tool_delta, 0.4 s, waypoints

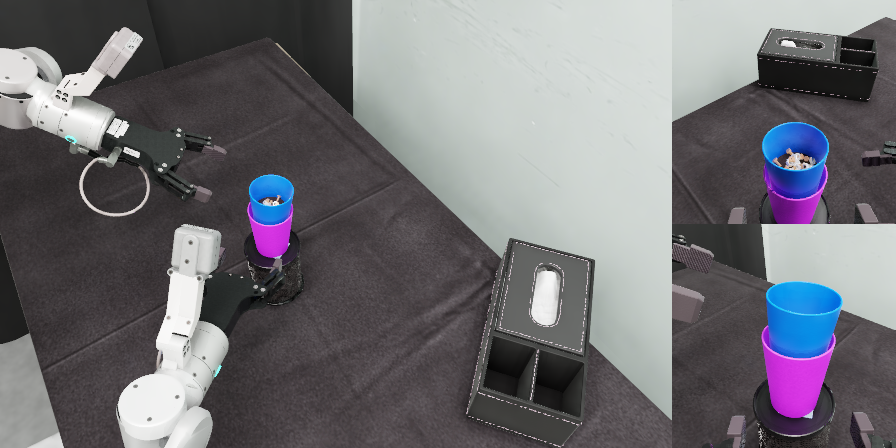R -115 609 457, 23 25 94, 97 1 -23, 71. L -167 535 549, 89 44 -11, -11 -2 -99, 72. Camera 773, 0 76 65, 100 0 0

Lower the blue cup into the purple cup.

R500500495500501500501 L498500500500499500501
